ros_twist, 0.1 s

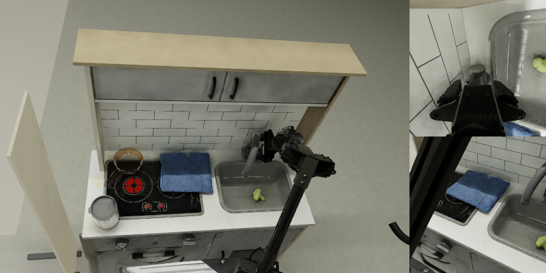R 414 -135 64, 42 18 -89, -91 12 -40, 55. Camera -198 252 887, 61 -20 -76, -12 -98 15

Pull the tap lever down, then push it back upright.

twist: {linear: {x: -0.038, y: 0.010, z: -0.026}, angular: {x: -0.03, y: -0.20, z: 0.09}}
gripper: {position: 0.056}
